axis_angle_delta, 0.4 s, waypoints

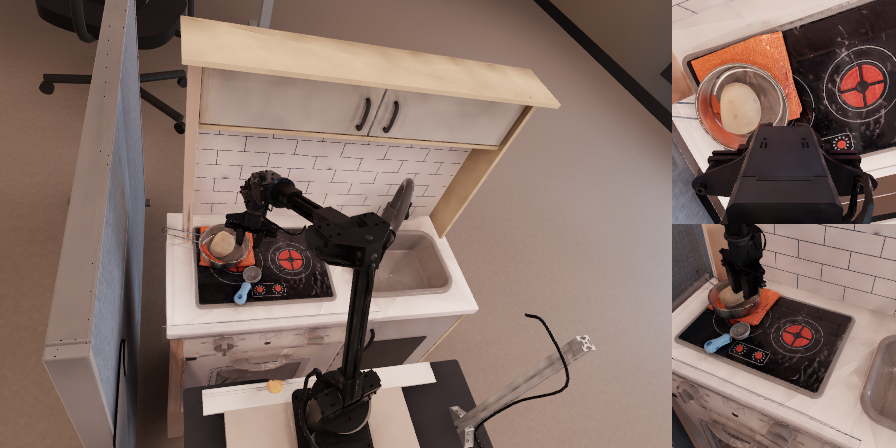R 329 107 77, 1 1 -100, -26 -97 -1, 22. Camera -207 237 764, 61 -33 -72, -20 -94 27

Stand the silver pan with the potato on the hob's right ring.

position: 1.0 -0.7 -0.9; rotation: -0.16 0.36 0.92 1.9; gripper: 2.1
